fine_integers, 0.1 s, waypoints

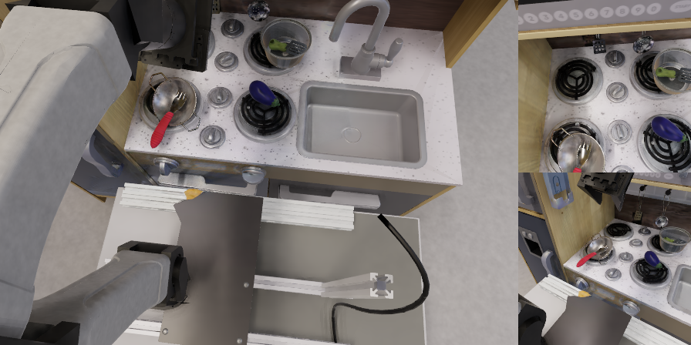R 313 4 299, 67 2 -74, -5 -100 -7, 54. Camera -4 -143 703, 35 3 -94, 10 -100 0
31295,412,29879,-28803,1167,-11138,5410

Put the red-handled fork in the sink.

29501,1848,26043,-28719,1563,-10182,4860
